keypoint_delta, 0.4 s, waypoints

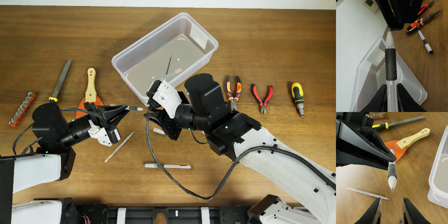R -36 577 217, -80 54 28, 41 13 90, 22. L -110 604 236, 85 15 51, 25 74 -63, 10. Camera 747, 1 93 36, 100 -1 0

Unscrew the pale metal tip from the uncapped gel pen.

R490496506500498503497498494 L500500501498492505503507492
